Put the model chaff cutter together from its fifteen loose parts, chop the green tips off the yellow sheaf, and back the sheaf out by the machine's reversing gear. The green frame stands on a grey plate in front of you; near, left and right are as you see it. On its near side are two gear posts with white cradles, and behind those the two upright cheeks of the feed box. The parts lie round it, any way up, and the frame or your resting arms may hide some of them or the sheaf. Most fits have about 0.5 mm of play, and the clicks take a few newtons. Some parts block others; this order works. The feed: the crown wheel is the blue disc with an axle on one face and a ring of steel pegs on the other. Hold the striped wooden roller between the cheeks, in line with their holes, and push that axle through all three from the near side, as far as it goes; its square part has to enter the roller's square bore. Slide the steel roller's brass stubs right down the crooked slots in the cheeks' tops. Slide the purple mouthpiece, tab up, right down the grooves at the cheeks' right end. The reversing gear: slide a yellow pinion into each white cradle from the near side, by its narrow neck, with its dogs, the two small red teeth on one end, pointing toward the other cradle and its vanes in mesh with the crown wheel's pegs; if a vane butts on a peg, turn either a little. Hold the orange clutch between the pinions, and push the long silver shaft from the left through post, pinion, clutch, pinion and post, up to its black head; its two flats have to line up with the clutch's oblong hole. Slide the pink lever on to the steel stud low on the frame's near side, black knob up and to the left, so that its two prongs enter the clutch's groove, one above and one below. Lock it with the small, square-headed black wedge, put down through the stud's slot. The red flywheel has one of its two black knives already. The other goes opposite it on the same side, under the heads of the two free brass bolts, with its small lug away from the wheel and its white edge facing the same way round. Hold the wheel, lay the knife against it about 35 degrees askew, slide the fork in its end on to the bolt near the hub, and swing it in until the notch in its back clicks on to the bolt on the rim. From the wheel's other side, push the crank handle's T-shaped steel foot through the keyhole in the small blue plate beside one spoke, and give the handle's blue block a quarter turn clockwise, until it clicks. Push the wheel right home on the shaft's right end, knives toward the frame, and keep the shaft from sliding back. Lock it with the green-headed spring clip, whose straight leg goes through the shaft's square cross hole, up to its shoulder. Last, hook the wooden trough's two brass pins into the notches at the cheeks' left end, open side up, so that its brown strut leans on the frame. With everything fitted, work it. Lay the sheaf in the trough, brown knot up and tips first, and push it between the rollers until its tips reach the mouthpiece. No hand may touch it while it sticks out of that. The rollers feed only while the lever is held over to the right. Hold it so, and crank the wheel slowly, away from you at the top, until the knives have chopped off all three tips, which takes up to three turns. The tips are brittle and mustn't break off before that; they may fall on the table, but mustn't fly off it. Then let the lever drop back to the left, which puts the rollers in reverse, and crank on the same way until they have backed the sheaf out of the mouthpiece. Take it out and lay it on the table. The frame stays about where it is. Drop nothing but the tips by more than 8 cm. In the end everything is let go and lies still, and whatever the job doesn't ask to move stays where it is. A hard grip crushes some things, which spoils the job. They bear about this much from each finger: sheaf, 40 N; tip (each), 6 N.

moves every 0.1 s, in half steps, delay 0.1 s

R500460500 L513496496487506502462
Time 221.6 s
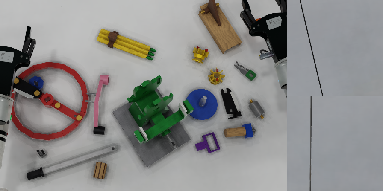C574 R555696359471502596595495529060e588651246 L432692341508505600598518491060e436653219

R500420500 L524490490475514505462
R509436498 L534482480461522513474
R511480496 L539482475448528517493
R504506499 L542474473445532520500
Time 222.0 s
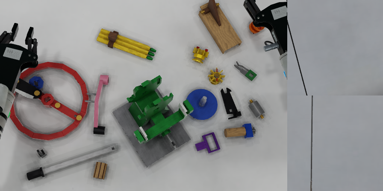C574 R555686359471502596595495529060e596651241 L442691338523533592595513472022e421640218

L535468478447534523500
L537458485447536523500
L542450491449536521500
L563446491451538522500
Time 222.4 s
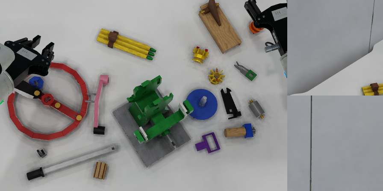C574 R555686359471502596595495529060e596651241 L451689331536569563585504448022e406601241

L579448488447538521500e594400595
L602466478451532524500e595448579
L613490460454534528500e604478576
L622504457474524522500e589486557
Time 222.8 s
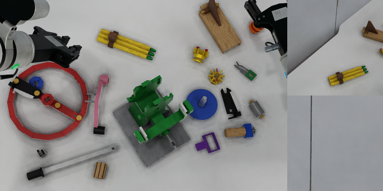C574 R555686359471502596595495529060e596651241 L469684325537588528573491432022e422583257

L625514460492512513500
L620526455501510508500
L617530459502510509500
L615538458502510509500
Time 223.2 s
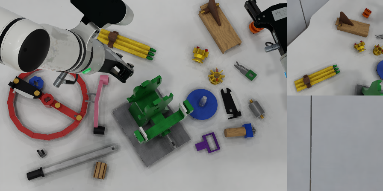C574 R555686359471502596595495529060e596651241 L492688318532592524571494430022e438582266

L615542458502508509500
L614544456502508509500
L614546456502510509500
L592540466503508507500
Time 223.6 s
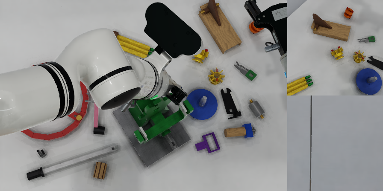C574 R555686359471502596595495529060e596651241 L515696310527593525570499429022e453586270

L568532474501506504500
L533516486e524526500
L511504494e502516500
hold
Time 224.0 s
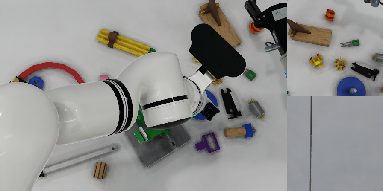C574 R555686359471502596595495529060e596651241 L524700307526593525568500427022e463591271

hold
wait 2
L507522507500492500500
L514542513500484500500
L516552511500486500500
